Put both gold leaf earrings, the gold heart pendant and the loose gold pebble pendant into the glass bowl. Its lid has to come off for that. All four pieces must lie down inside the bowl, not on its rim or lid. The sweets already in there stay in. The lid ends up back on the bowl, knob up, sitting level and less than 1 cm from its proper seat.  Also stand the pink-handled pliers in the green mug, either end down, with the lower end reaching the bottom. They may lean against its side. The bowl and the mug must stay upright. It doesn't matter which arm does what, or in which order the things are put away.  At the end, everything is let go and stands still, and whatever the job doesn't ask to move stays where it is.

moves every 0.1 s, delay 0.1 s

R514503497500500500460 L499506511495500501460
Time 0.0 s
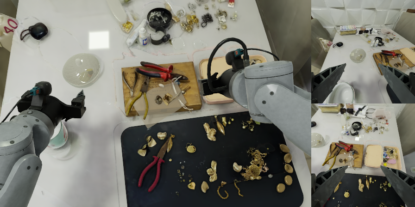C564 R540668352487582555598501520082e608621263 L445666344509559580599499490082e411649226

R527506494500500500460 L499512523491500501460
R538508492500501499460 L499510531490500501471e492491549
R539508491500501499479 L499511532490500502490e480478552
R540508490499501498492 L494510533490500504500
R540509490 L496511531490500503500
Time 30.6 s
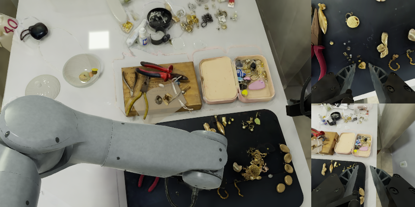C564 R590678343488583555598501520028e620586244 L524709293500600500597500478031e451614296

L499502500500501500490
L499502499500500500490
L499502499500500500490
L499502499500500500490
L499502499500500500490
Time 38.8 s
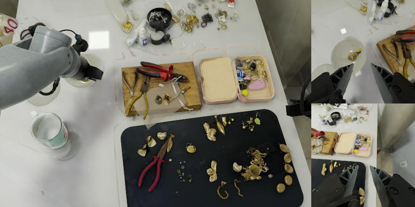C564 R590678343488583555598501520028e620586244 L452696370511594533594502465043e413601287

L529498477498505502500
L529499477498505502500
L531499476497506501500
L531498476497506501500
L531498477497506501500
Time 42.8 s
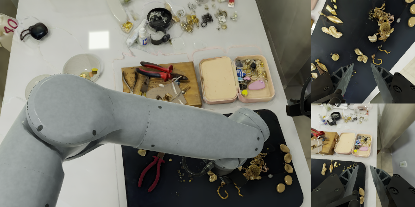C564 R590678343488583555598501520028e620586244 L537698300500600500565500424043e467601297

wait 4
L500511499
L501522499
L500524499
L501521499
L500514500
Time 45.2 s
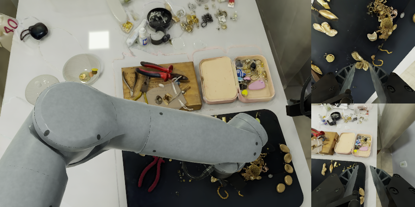C564 R590678343488583555598501520028e620586244 L537701300500600500565499424033e467604297

L500498502
L500498502
L500499502
L500499501
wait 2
L500499501500500500505
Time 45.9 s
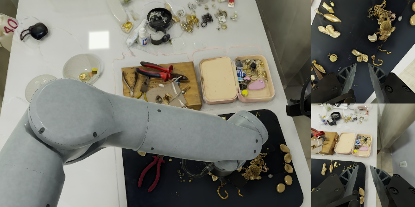C564 R590678343488583555598501520028e620586244 L537700300500600500565500424029e467603297

hold
L500500500500500500505
hold
L500500500500500501505
hold
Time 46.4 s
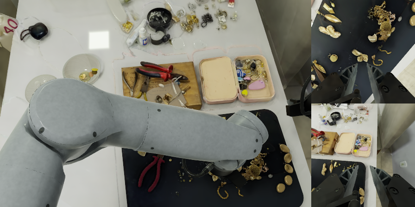C564 R590678343488583555598501520028e620586244 L537700300500600500565500424022e467602297

L501500500500500500505
hold
L500500500500500500505
hold
L500500500500500500505
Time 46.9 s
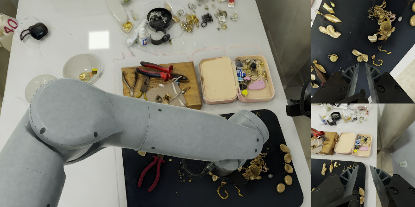C564 R590678343488583555598501520028e620586244 L537700300500600500565500424015e467602297

hold
L500500500500500500505
hold
L500500500500500500505
hold
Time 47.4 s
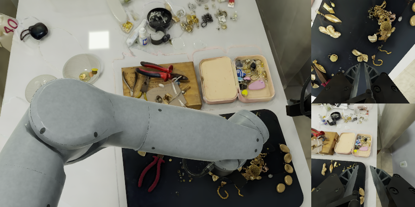C564 R590678343488583555598501520028e620586244 L537700300500600500565500424008e467602297

L500500500500500500505
hold
L500500500500500500505
hold
L500500500500500500505
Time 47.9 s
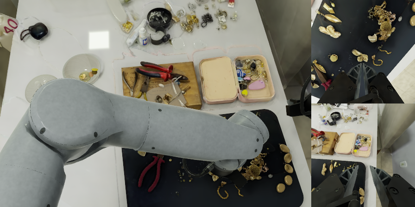C564 R590678343488583555598501520028e620586244 L537700300500600500565500424002e467602297

hold
L500500500500500500505
hold
L490500509501498499500
L481499517502497499500
L474498523503495499500
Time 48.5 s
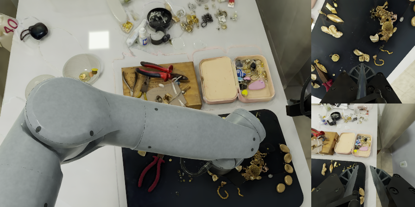C564 R590678343488583555598501520028e620586244 L534700303501600501566500425000e463602298

L473498523503495498500
L472499523503495498500
L472499523502495498500
L473499523502496498500
L472498524503495499500
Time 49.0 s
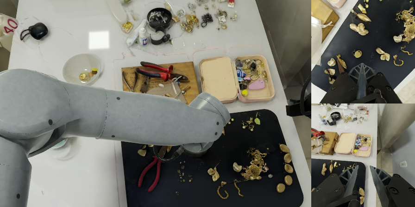C564 R590678343488583555598501520028e620586244 L520699315505600507572501431000e449599299

L472498523503495499500
L473498523503495498500
L472499523502495498500
L472499523502495498500
L472499523503495499500e480492497
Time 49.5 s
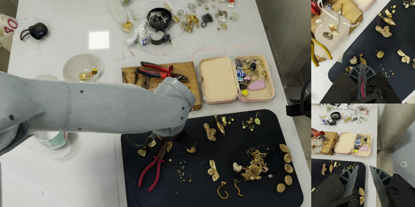C564 R590678343488583555598501520028e620586244 L506698326507599512578502437000e437597298

L473498522503495499500e481492497
L472498523503496499500
L472498523502495498500
L472499523502495498500
L471499525503495499500
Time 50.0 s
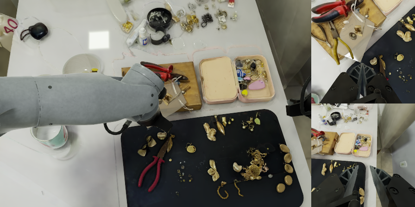C564 R590678343488583555598501520028e620586244 L493697337509598518582502443000e427595295

L471499524503495499500
L472498523503495498500
L472498523502494498500
L471499524502494499500
L471499525503495499500
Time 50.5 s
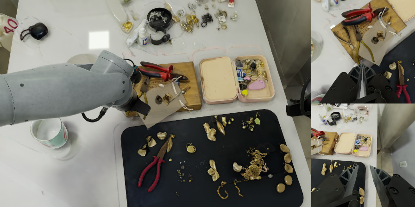C564 R590678343488583555598501520028e620586244 L479696348510597523587502451000e420594292

L471499524503495499500
L471498524503495499500
L472498524503495498500
L471499524503494498500
L470499523503494499500
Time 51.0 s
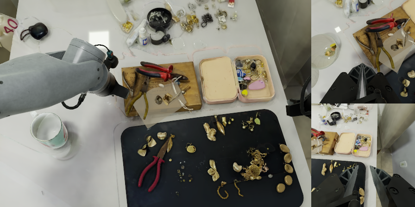C564 R590678343488583555598501520028e620586244 L466695360511595530591502458000e415594290

L471500522502495499500
L472500522502495498500
L471500523503495498500
L471500523503495499500
L471503522502494499500
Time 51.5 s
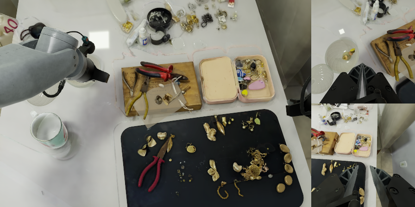C564 R590678343488583555598501520028e620586244 L452694371512593535594501466000e414595288

L473505521503494498500
L483504512502497499500
L489511507
L491516507500498500500
L490517506
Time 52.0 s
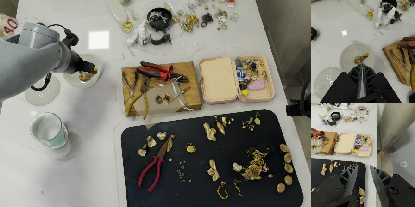C564 R590678343488583555598501520028e620586244 L443697378511591539596500471000e415598289

L495510503
L498509501
L500511500
L499512499
L499510499
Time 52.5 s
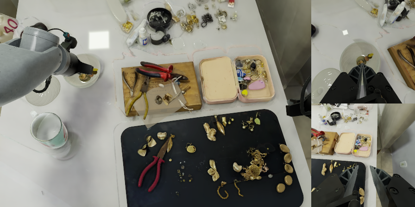C564 R590678343488583555598501520028e620586244 L441702379511591539596500472000e418602290

L499509499
L500509499
L499509499
L500507499
L500505499500500500540
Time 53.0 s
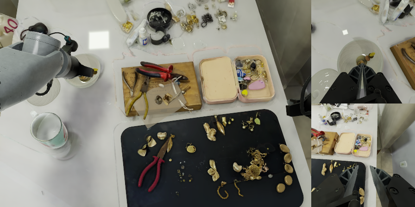C564 R590678343488583555598501520028e620586244 L441705379511592539596500472000e419604290

L500502500500500500540
L499502499500500500532
L500502499500500500513
L500502499
hold
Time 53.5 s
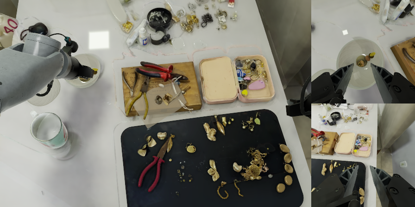C564 R590678343488583555598501520028e620586244 L441706379511591539596500472043e419603290

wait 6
L502482498
L505465496
L513466493501508501500
L520480487500515503500
L524493479499518504500
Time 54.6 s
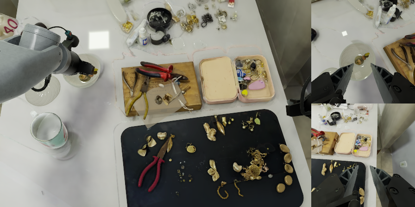C564 R590678343488583555598501520028e620586244 L446696376513592537592503462043e415597289

L526497478500518504500
L527500476500518504500e497495499
L528500476499518504500e499497500
L529499477499518503500
L530499478499518503500
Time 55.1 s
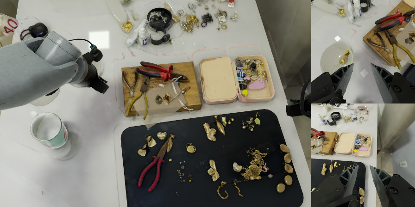C564 R590678343488583555598501520028e620586244 L460696365517593531574509434043e415593289

L529500477499518504500
L529500476500519504500
L529499476500519504500
L529499476499518504500
L529499477499518504500
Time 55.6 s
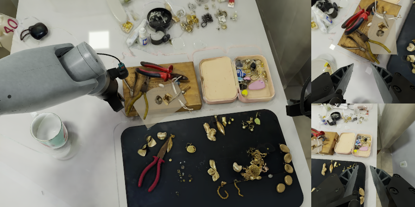C564 R590678343488583555598501520028e620586244 L474696353519595524548512413043e419590292

L528500477500519504500e512497505
L528500477500519504500e513498505
L530500475499518503500
L530500476499518504500
L528500477500518504500
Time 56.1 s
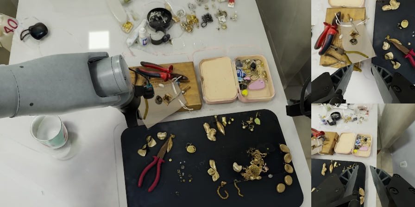C564 R590678343488583555598501520028e620586244 L489697342519597516516513402043e427587295

L529500477500519504500
L528500476499519504500
L528500476500519504500
L527500477500519504500
L528500476500519505500
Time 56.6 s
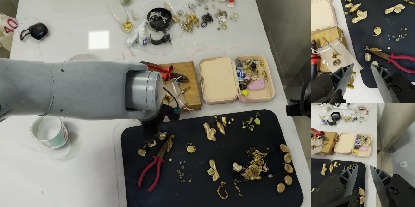C564 R590678343488583555598501520028e620586244 L503697331517598509481512403043e440584298

L528500477500518505500
L528500477500518504500e528500501
L527500478500518504500e527501500
L530500477499518503500
L530500477500519504500
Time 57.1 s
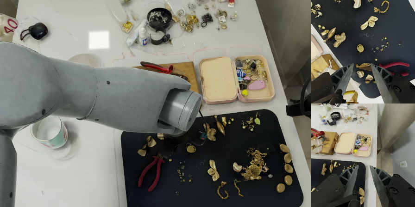C564 R590678343488583555598501520028e620586244 L517698319511599503449508414043e455583299

L529500478500518504500
L528500477500518504500
L525500480501517504500
L521500483500514503500e520508495
L517500487500511503500e512511497
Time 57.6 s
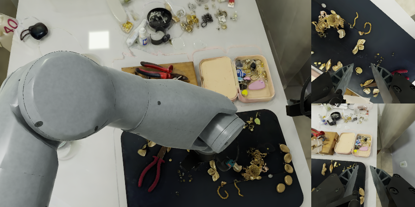C564 R590678343488583555598501520028e620586244 L530698310503600501425503434043e470583297

L512500491499506500500
L511500491499505500500
L509500493500505501500
L510500492500506501500
L508500494500505501500e501511500
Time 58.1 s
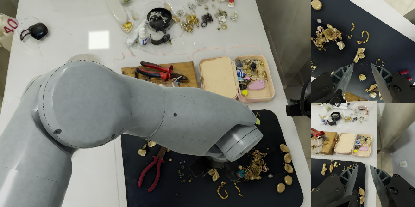C564 R590678343488583555598501520028e620586244 L536698305502600500418501443043e474586296

L506500495500504501500e498513501
L508500492499502500500
L507499495500503500500
L507499495500503500500
L505499496e498510501
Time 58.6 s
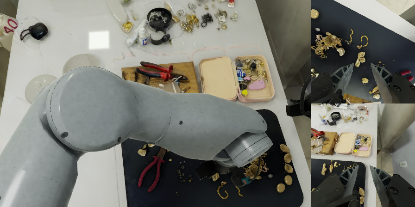C564 R590678343488583555598501520028e620586244 L538699303500600500414500448043e475590296

L503499498e496510502
L503500497
L501499500
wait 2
L501510501
L501520501
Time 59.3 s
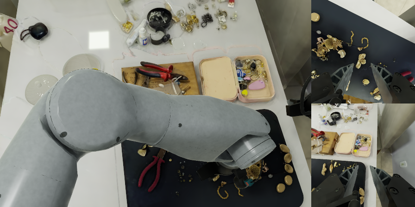C564 R590678343488583555598501520028e620586244 L539700303501600500414501449043e475593296

L501524500
L501521499e500524498
L500515499e497522499
L501510496
L501505499
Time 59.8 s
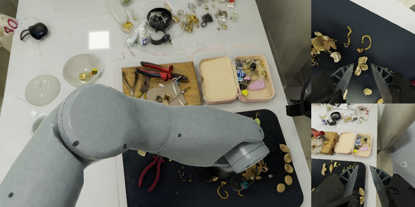C564 R590678343488583555598501520028e620586244 L539709303500600500414500449043e475601295

L500503500
L500502500500501500495e497508500
L500502500500501500495e497508500
L500502499499499500490
L499502499499500500490
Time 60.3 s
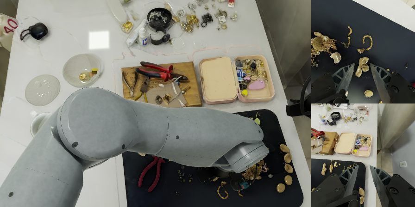C564 R590678343488583555598501520028e620586244 L540709304501600500414501449036e475603295

L498502498499500501490
L498502498500500501490
L498502498500500501490
L498502498500500500490
L498502498499500500495
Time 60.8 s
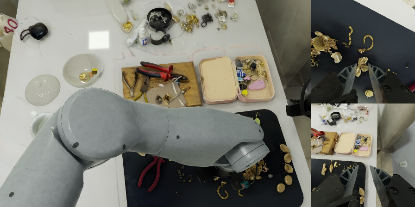C564 R590678343488583555598501520028e620586244 L540709304501600501414501449027e475603295

L498502498499501501495
L498484498499500501495
L498467498500500501505
L502473503
L503489503e495497502
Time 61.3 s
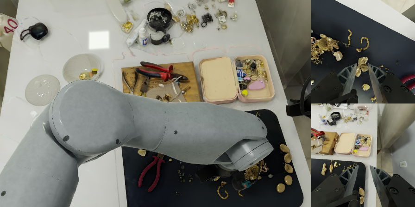C564 R590678343488583555598501520028e620586244 L539701303499600500414499449027e473600296

L501497502
L503498500
L502499501
L502499501
L502499501
L502499501
hold
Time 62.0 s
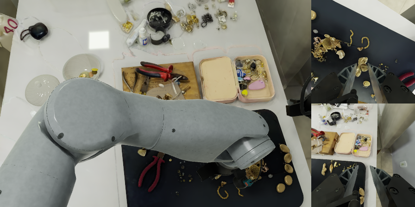C564 R590678343488583555598501520028e620586244 L539701303500600500414500449027e471599296

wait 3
L490499508500494498500
L481498516499489495500
L473498522499486495500
L472498524499485495500
L472498523499484495500
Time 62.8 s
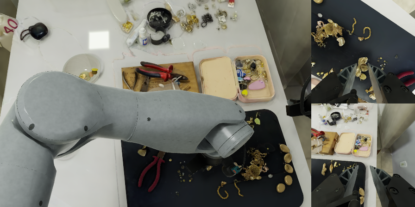C564 R590678343488583555598501520028e620586244 L531700311507600500424506435027e459600298

L471498523499484495500
L472498521499485495500
L472498522499485495500
L473498521499485494500
L472499522499484494500e464509494
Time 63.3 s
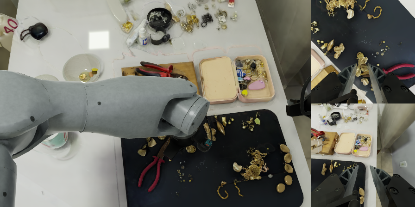C564 R590678343488583555598501520028e620586244 L517699322517599504446512417027e441601298

L472499521498484495500
L472499522499484495500
L473498522499485495500
L472498521499485495500
L473498523499484494500
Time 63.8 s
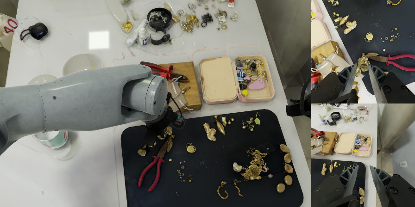C564 R590678343488583555598501520028e620586244 L503698333525597508472515405027e426604293

L472499523499484494500
L471499523499484495500
L472499522499485495500
L472498523499485495500
L472499523499484495500
